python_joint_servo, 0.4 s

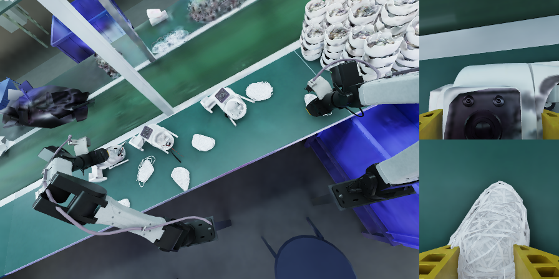R joints -4 95 38 -5 -11 -21, 340 -302 13, 47 16 -87, 33 -95 0, 38. L joints 46 131 107 -37 15 40, 418 679 85, 51 16 -84, 8 -99 -14, 69. Camera 6 6 719, 43 18 -89, -22 -93 -29
right.servo_j([-0.074, 1.659, 0.661, -0.085, -0.189, -0.363])
right.gripper.move(0.038)
left.servo_j([0.801, 2.282, 1.871, -0.652, 0.265, 0.691])
left.gripper.move(0.069)

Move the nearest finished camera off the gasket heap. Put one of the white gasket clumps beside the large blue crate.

right.servo_j([-0.077, 1.661, 0.661, -0.081, -0.197, -0.374])
right.gripper.move(0.000)
left.servo_j([0.806, 2.285, 1.875, -0.641, 0.263, 0.680])
left.gripper.move(0.036)
